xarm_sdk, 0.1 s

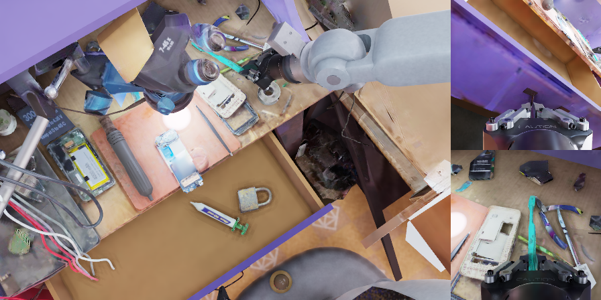R 572 -154 14, 52 25 -82, 43 -90 -1, 13. L 212 139 -78, 78 -42 -46, -1 -74 67, 6. Camera 226 121 1025, 21 -14 -97, -55 -83 0
right.set_servo_cartesian([572.4, -154.1, 14.4, -179.6, -35.3, 25.5])
right.set_gripper_position(107)
left.set_servo_cartesian([212.5, 138.7, -77.5, 124.3, -35.9, 40.1])
left.set_gripper_position(49)

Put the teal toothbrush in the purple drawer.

right.set_servo_cartesian([573.6, -148.6, 36.9, -179.5, -35.2, 25.6])
right.set_gripper_position(0)
left.set_servo_cartesian([212.6, 138.7, -77.5, 124.4, -35.8, 40.2])
left.set_gripper_position(0)
